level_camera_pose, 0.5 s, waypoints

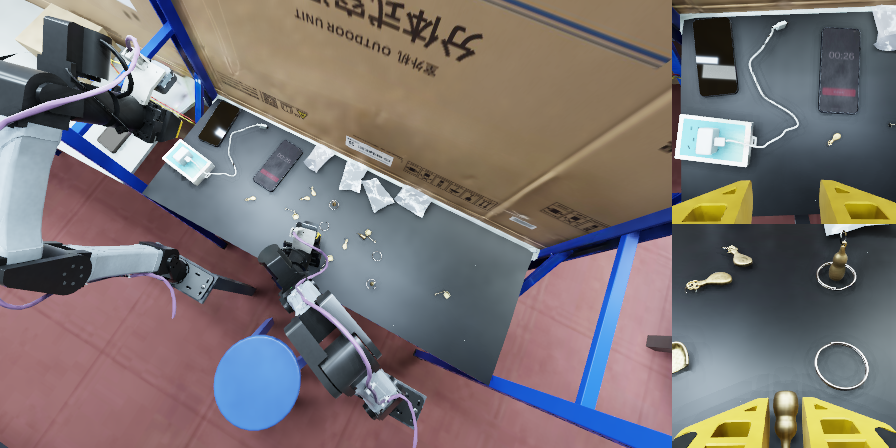R -64 835 217, 26 47 84, 96 -1 -28, 10. L -330 525 366, 25 87 43, 86 0 -50, 26. Camera 847, 1 96 28, 100 -1 0
R484709304526547584596499472010 L417631342525587543586500450026

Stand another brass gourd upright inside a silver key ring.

R492697302506569572600500492007 L417631341525587543586500450026
